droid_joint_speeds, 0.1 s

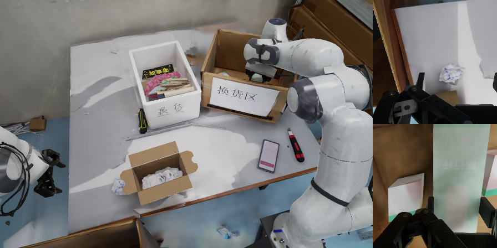R joints -3 35 -9 -90 5 125 28, 685 -514 140, -1 -1 -100, 68 73 -2, 60. L joints -21 -32 30 -155 7 125 97, 359 410 234, -2 -16 -99, 99 -12 0, 88. Camera -38 62 1032, 53 -15 -84, -27 -96 0

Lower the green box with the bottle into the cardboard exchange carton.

[-0.02, 0.15, 0.04, -0.02, 0.01, 0.17, 0.00, 0.33, 0.00, 0.00, 0.00, 0.00, 0.00, 0.00, 0.00, 0.00]
